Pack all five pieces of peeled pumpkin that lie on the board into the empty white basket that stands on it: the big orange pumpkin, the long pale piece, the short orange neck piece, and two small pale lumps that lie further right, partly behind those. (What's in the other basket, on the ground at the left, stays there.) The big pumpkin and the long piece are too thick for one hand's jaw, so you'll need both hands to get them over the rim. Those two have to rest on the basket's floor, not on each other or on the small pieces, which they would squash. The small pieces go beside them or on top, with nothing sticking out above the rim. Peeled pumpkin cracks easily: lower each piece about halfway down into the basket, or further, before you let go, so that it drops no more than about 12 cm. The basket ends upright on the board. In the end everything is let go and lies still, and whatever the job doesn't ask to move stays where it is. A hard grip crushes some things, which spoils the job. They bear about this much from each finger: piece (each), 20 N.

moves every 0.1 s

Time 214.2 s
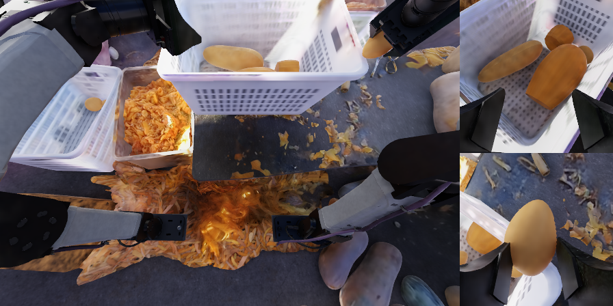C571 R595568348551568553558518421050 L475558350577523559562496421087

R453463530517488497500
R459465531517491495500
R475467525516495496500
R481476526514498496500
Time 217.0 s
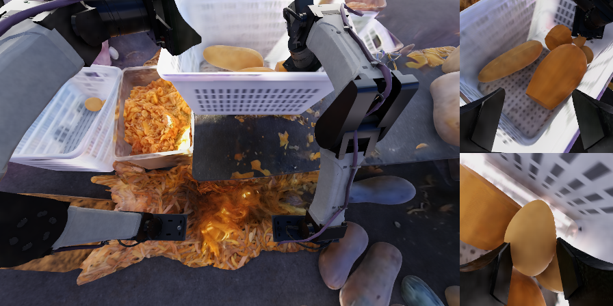C571 R564612364553577535553502415050 L475558350577523559562496421087

R500499507504505501500
R500499507504505501500
R500500506503504501500
R500498506503503500500
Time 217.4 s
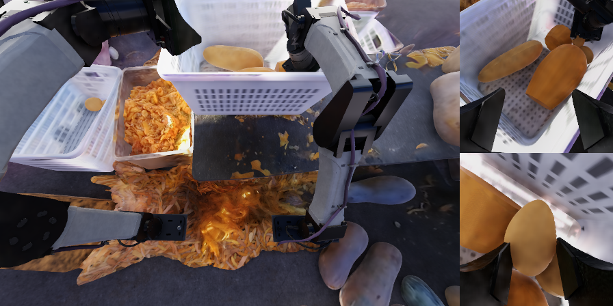C571 R564614365554577534551502414050 L475558350577523559562496421087

R500496506503503500500
R500495506504502500500
R500494506504502500500
R500493506504502500500
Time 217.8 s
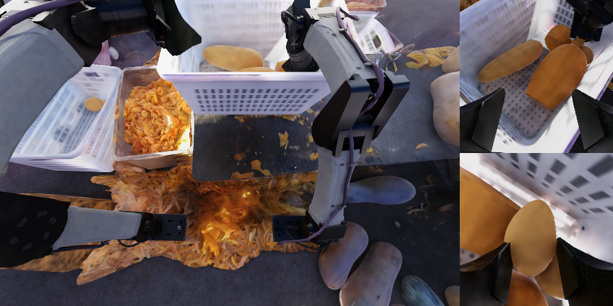C571 R564615365554578533550502414050 L475558350577523559562496421087

R500493506504502500500
R500493506504502500500
R500494505504501500500
R500497504
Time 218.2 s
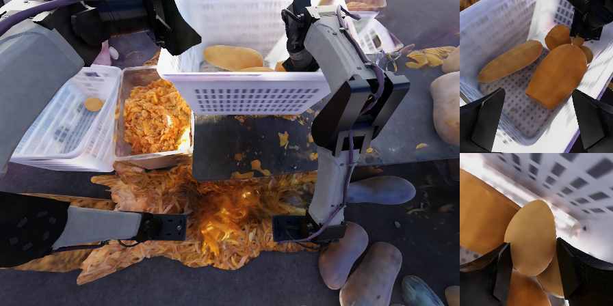C571 R564614365554577534549504413050 L475558350577523559562496421087

R500498502
R500498501
R500498501
R500498501
R500498501
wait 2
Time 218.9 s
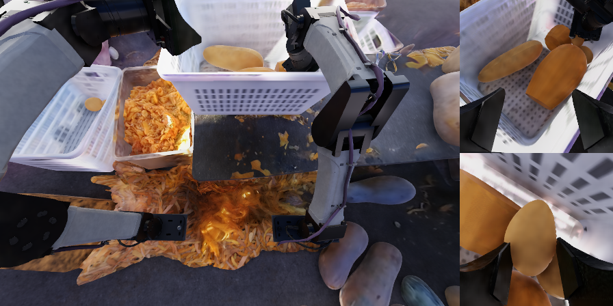C571 R564614365554577534549504413050 L475558350577523559562496421087

R500498500
R500496500
R500496500
R500495500
R500495500
R500495500
R500495500
R500495500
R500495500
